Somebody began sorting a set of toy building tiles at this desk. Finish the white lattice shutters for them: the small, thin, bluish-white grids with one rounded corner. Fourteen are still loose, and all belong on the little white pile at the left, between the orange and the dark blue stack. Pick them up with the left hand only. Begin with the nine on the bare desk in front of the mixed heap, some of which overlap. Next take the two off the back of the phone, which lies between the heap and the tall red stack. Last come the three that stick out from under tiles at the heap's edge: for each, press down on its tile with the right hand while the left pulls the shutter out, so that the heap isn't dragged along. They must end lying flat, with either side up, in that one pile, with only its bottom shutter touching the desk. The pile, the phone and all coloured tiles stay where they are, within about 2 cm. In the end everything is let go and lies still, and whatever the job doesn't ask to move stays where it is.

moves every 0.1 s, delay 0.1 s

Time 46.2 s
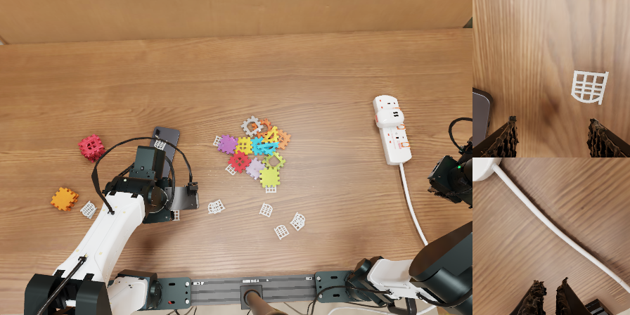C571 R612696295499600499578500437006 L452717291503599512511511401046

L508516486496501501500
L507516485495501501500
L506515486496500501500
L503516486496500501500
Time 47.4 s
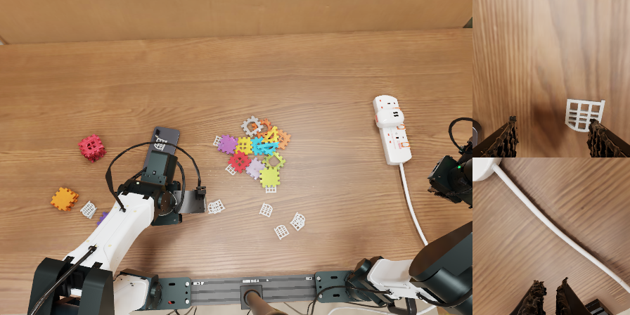C571 R612696295499600499578500437006 L456722290504599511509511401046

L499504493
L500502496
hold
hold
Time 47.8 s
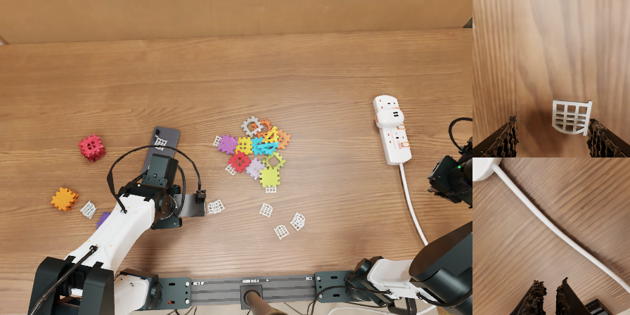C571 R612696295499600499578500437006 L456723288503600509509509401046

hold
L499504498498501501500
L499507497496502502500
L499509496495502502500
L499508497496503502500
L500505499498503501500
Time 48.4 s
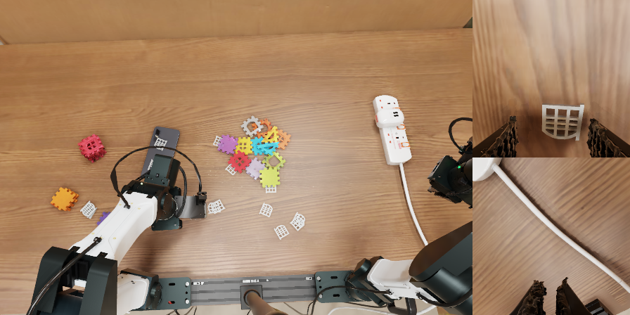C571 R612696295499600499578500437006 L455726286502600504508504400046

L500504499498502501500
L499505499497502501500
L499505499497502501500
L500503501
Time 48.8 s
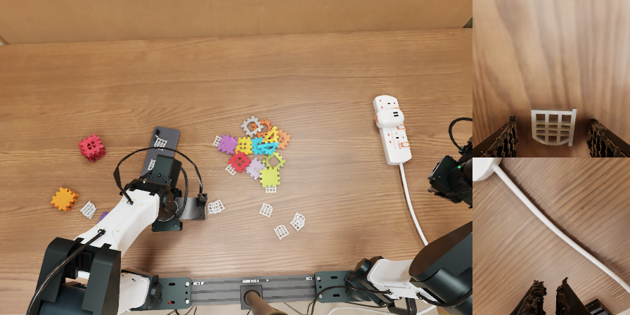C571 R612696295499600499578500437006 L455727285501600500508500400046

L500501502
L500501502
L500501502
L500501502
L500501502
L500501502
L500501502
L500501502
L500501502
L500501502
L500501502
L500501502
L500501502500502500477
L500501502500502500477
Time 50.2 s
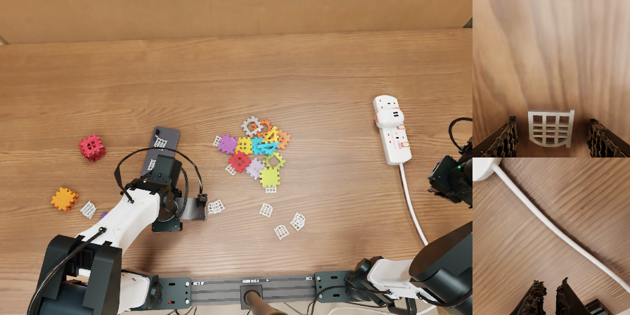C571 R612696295499600499578500437006 L455728285501600499508499400040

L500501503500502500489
L500501503
L500501503
L500501503
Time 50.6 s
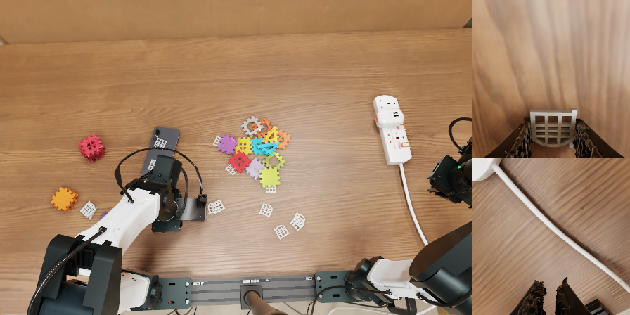C571 R612696295499600499578500437006 L455728284501600499507499400027

L500501503501501500506
L500501503
L500501503
L500501503
L500501503
L500501503
L500501503
L500501503
L500501503
L500501503
L500501503
L500501503
L500501503
L500497505502500500500
L501494508504500499500
L502491510507500499500
L502487513509500498500
L496479511507499498500
L490473507505497499500
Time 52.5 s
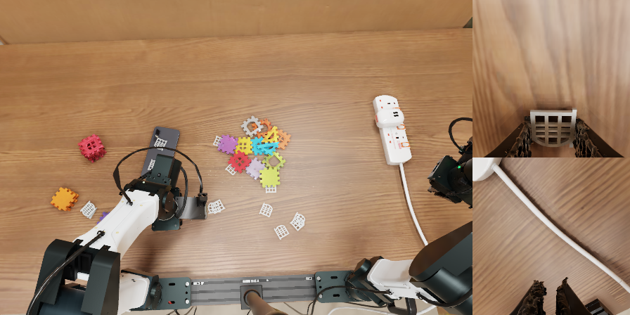C571 R612696295499600499578500437006 L455726286501600503506503400027

L479472507503494499500
L472471515505491499500
L467475517505489499500
L465479515505488499500
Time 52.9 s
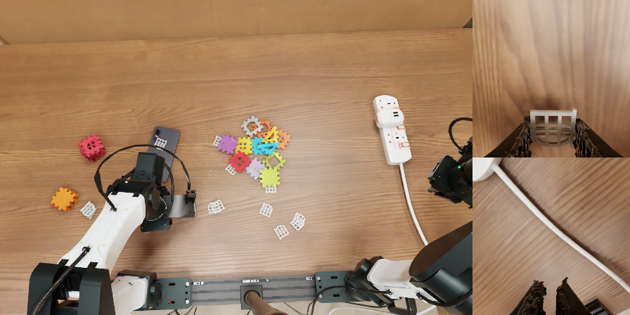C571 R612696295499600499578500437006 L448721285501600501515501401027

L463484513505486499500
L462486512504485500500
L461488511503484500500
L461489511502483500500
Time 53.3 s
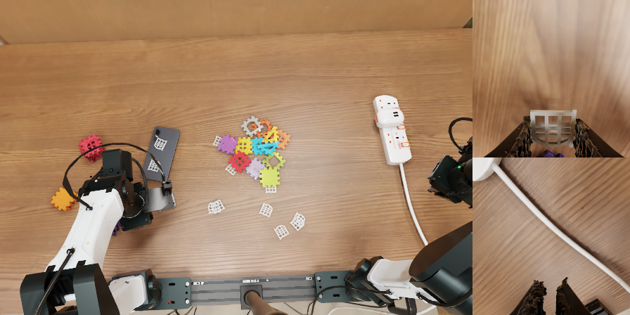C571 R612696295499600499578500437006 L436719286500600502533502406027

L460491509501482499500
L459491509502482500500
L458492509502482500500
L458492509502483500500
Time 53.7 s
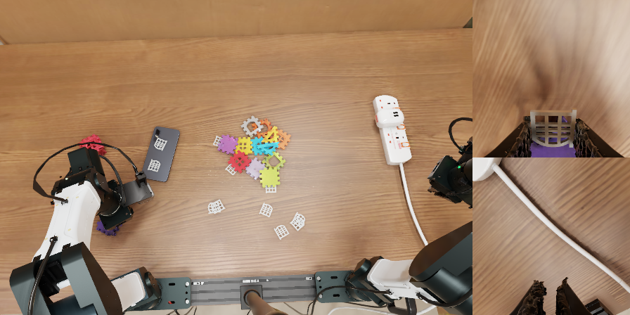C571 R612696295499600499578500437006 L423718286500600500553500415027

L457492508501483500500
L457491508501483500500
L458492508502485500500
L462493507502487501500
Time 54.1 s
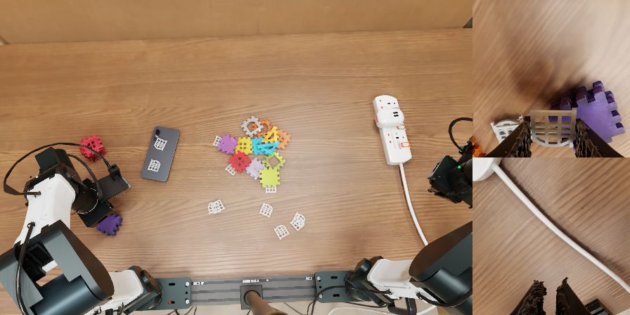C571 R612696295499600499578500437006 L410718287501600499568499426027

L469494506502489501500
L475497506502492501500
L478499505502493501500
L481501505502494501500
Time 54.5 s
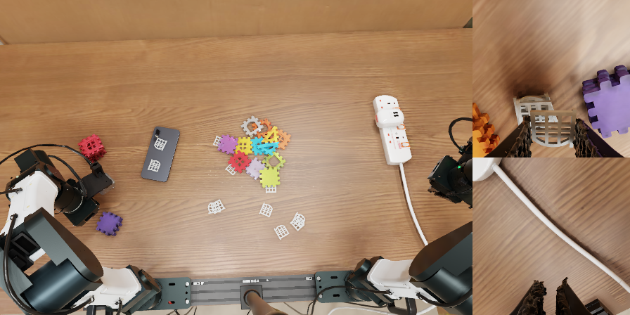C571 R612696295499600499578500437006 L403719287502600498574497433027

L483498506503495501500
L486498507503496502500
L488499507503497502500
L489501507503497502500
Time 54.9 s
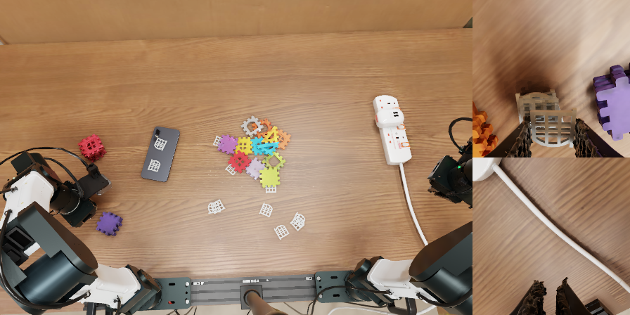C571 R612696295499600499578500437006 L401722287502600497576497435027

L491500505502497501500
L493501504502498501500
L493502503502498501500
L494501502502497501500
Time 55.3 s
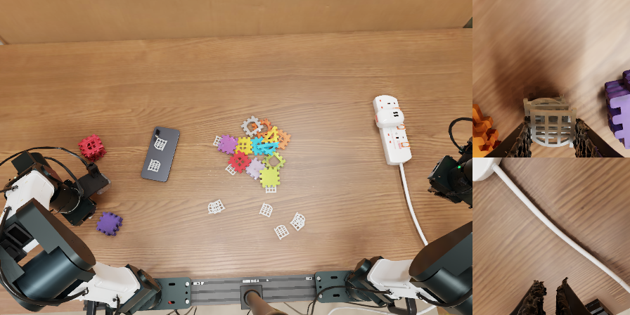C571 R612696295499600499578500437006 L399723288501600499576498435027

L496500500
L497499499
L497499499
L497499499
L497499499
L497499499
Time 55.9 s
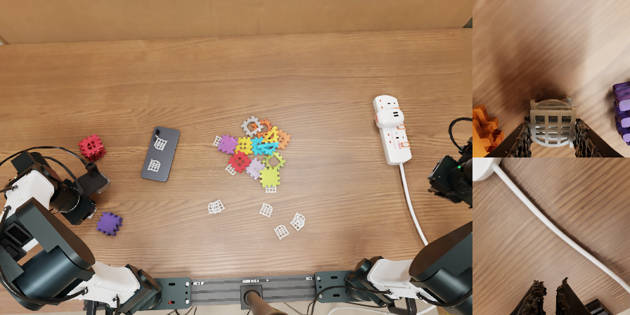C571 R612696295499600499578500437006 L399723288501600499577499436027

L498499500
hold
hold
hold
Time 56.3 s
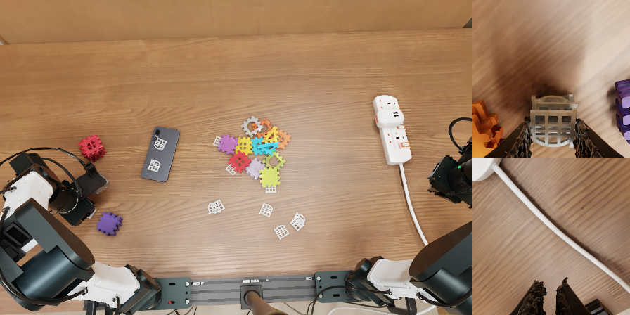C571 R612696295499600499578500437006 L398723288501600499578499437027

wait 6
L499499501500501500520
L499499501500501500520
L499499501500501500511
hold
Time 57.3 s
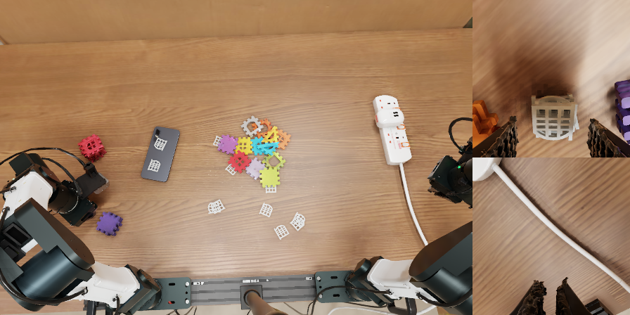C571 R612696295499600499578500437006 L398723288501600500578499437046

hold
hold
L498495502502500501500
L497491503503500503500
L496486505504500504500
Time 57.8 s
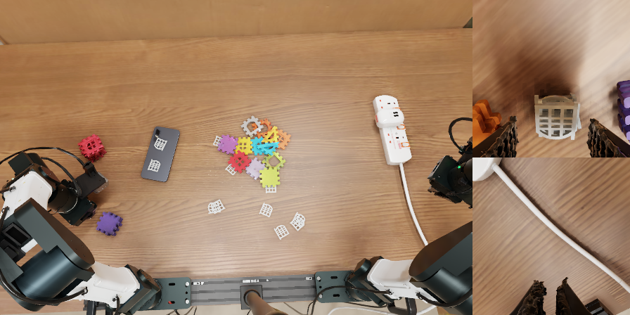C571 R612696295499600499578500437006 L398723288501600500578499438046

L495481506506501505500
L504478506505499505500
L513477505504496504500
L526483503502492502508
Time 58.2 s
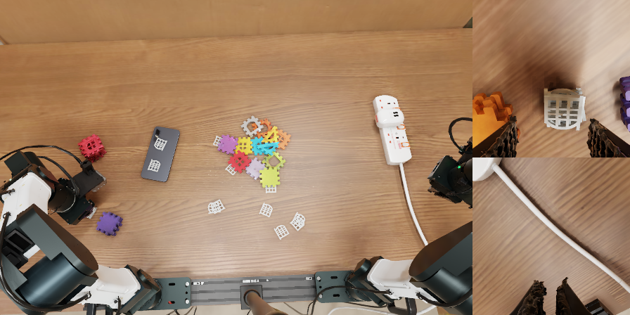C571 R612696295499600499578500437006 L397719289498600503578504438046

L537489502501489501508
L543496497500485499500
L546501492498482498500
L545502492498480499500
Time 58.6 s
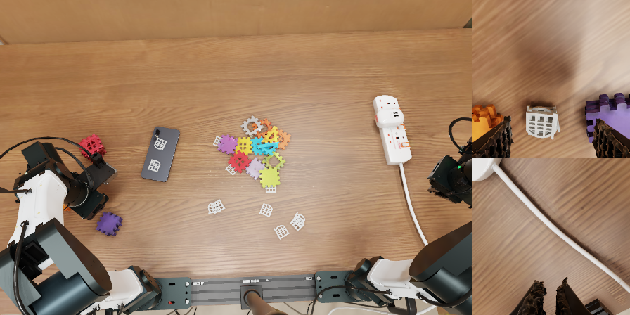C571 R612696295499600499578500437006 L408715292497600506583506444053

L544502492498479499500
L543501491498477499500
L541502491498476499500
L541502491498475499500
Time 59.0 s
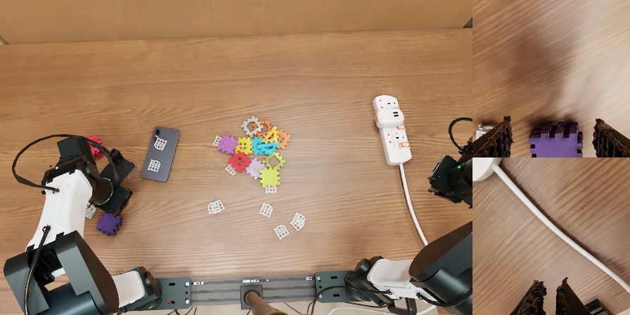C571 R612696295499600499578500437006 L422715293499600505591503458053

L541502490498474499500
L541502489498474499500
L541502489498473499500
L540503490499473499500
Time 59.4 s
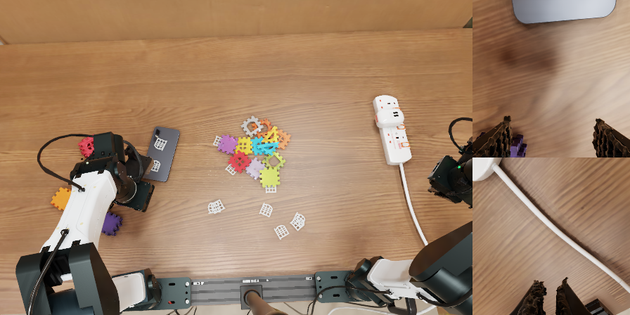C571 R612696295499600499578500437006 L436715294500600504597500476053

L540503490499472498500
L540503489499472498500
L540502489499473498500
L539502489499473498500
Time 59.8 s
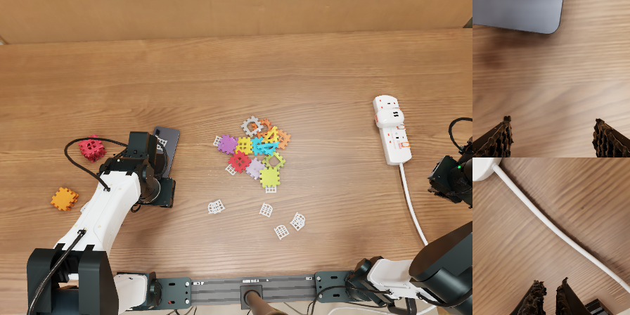C571 R612696295499600499578500437006 L450715294502600503600498497053

L539502491499474498500
L538503493500474498500
L539503496500475499500
L539503499501476499500
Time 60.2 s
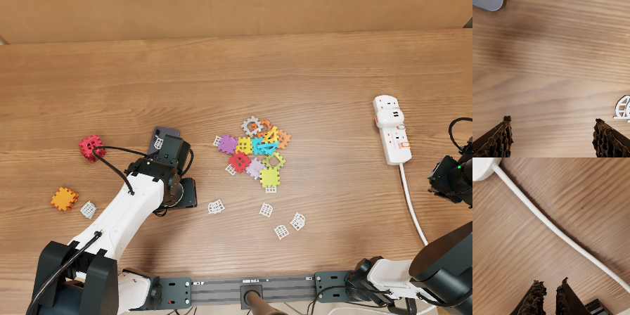C571 R612696295499600499578500437006 L463716292504600503598496518053

L539502502502477499500
L526500503502482499500
L523502502502484500500
L522504502502487500500
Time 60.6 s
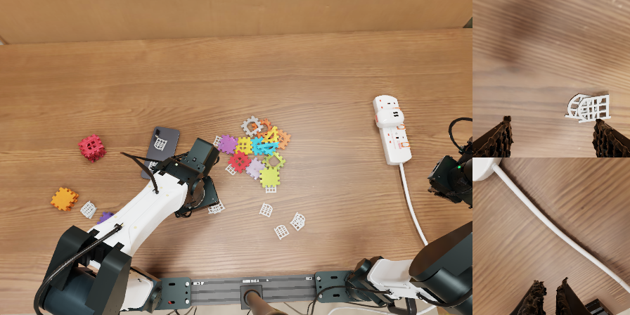C571 R612696295499600499578500437006 L475717292505600503594495535053

L524504502502489500500
L516503502502491501500
L513503503503492501500
L511504503503494501500
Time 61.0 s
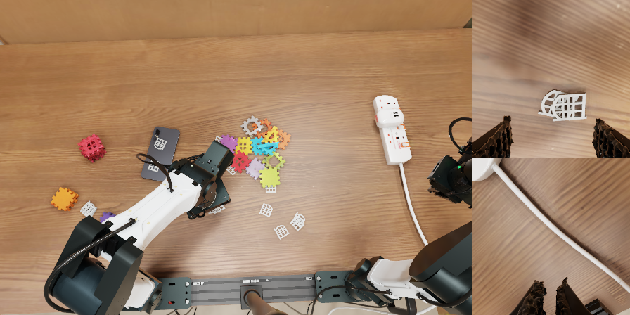C571 R612696295499600499578500437006 L481718292505600503590494543053

L510505503503495501500
L509504503503496502500
L508504502503496502500
L506505503503497502500
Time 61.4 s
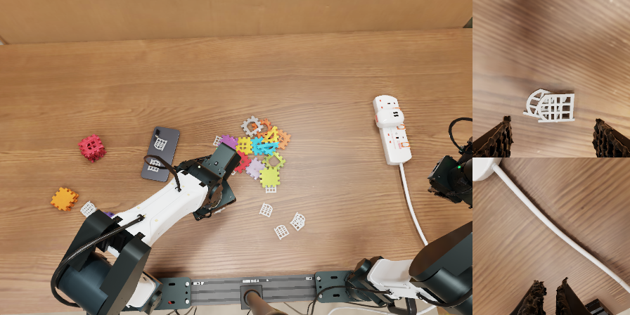C571 R612696295499600499578500437006 L484720292506600503588493546053

L503506503503498502500
L501506503502499502500
L500504501502499502500
L499502500502499503500
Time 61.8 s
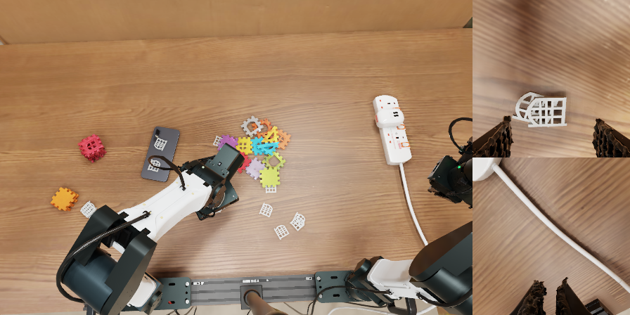C571 R612696295499600499578500437006 L486722293506600504587493548053

L499501500502500502500
L499501500502500502500
L499506499502500504500
L498509498501501505500
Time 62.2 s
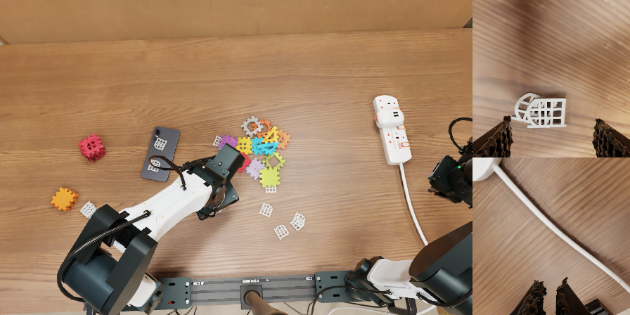C571 R612696295499600499578500437006 L486722293506600505587493548053

L496512497500500506500
L495512497500500505500
L495510497500500504500
L494510495498500505500
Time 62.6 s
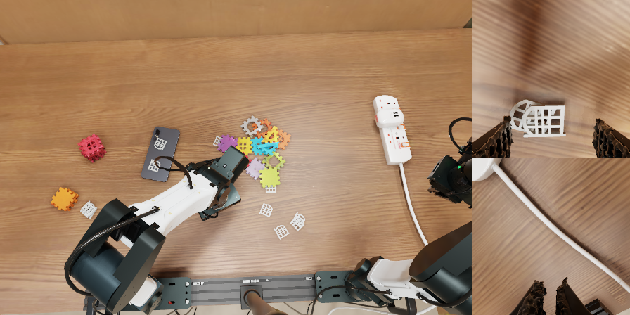C571 R612696295499600499578500437006 L486724293503600505588495548053

L493511493497500505500
L493509493498500504500
L495505495499500503500
L495503496
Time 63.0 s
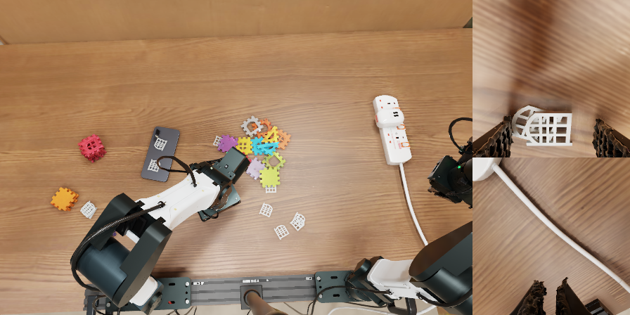C571 R612696295499600499578500437006 L486727292501600503588498548053

L495503495
L495503495
L495503496
L495503496
L496503496
L496503495
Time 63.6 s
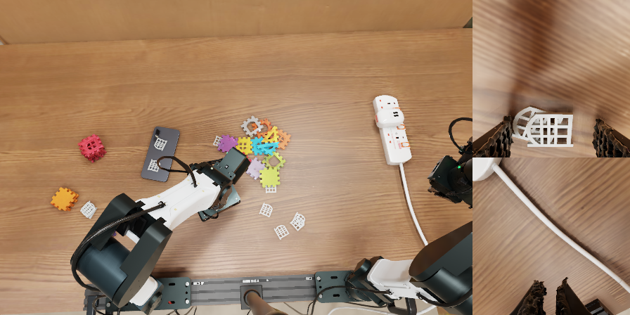C571 R612696295499600499578500437006 L485727292500600503588499548053

L497502496
L498501498
hold
hold
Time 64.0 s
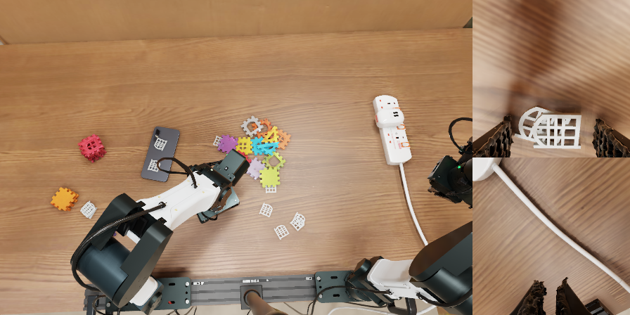C571 R612696295499600499578500437006 L484727291499600503588500548053

hold
L500500500500500500474
L500500500500500500474
L500500500500500500487
hold
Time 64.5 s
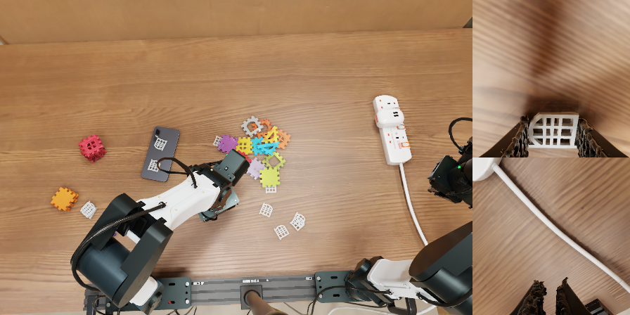C571 R612696295499600499578500437006 L484727291498600503588500548031

hold
hold
L500500500500500500507
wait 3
L502496502501500499505
L503491504503500498500
L505487506505500496500
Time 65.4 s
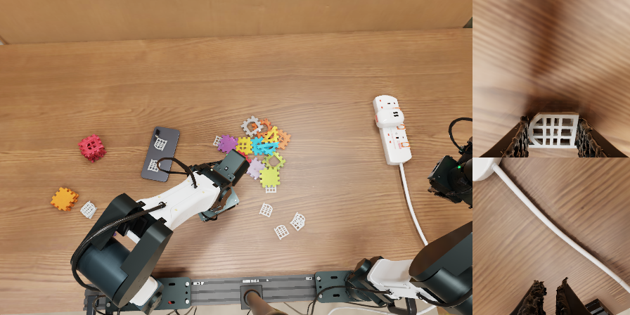C571 R612696295499600499578500437006 L484727291498600503588500548031

L507482508507500495500
L499476511506502495500
L492473513504503497500
L482475518503507498500
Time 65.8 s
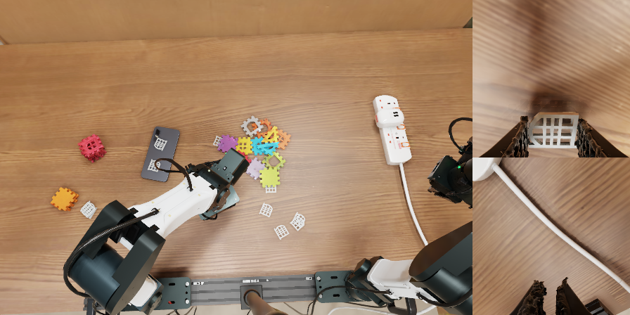C571 R612696295499600499578500437006 L484724292500600505588497547031

L477475526504509497500
L475477531505513496500
L475478532505516495500
L474481530505519495500
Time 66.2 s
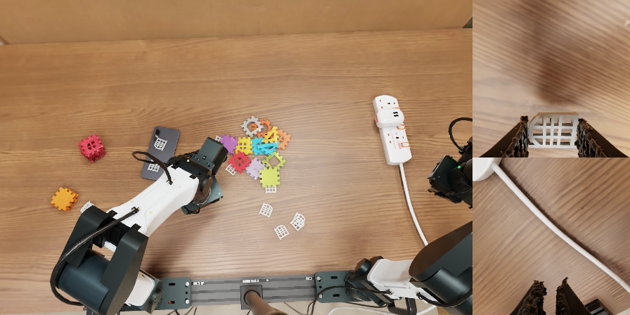C571 R612696295499600499578500437006 L474721295499600503590500544031

L473483529505521495500
L472484527505522495500
L470484526505523496500
L469485524505525497500
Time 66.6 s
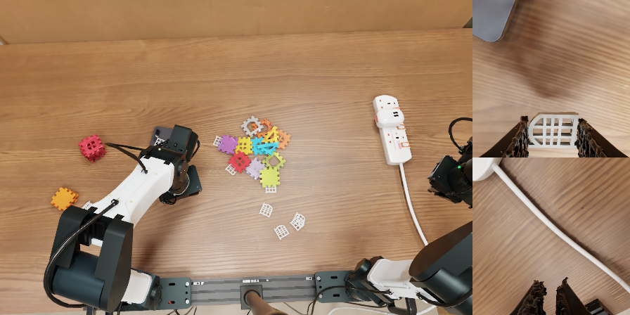C571 R612696295499600499578500437006 L461720300500600502595500530031

L468486523505526497500
L467487521504526497500
L466488518504526497500
L465490516504527498500
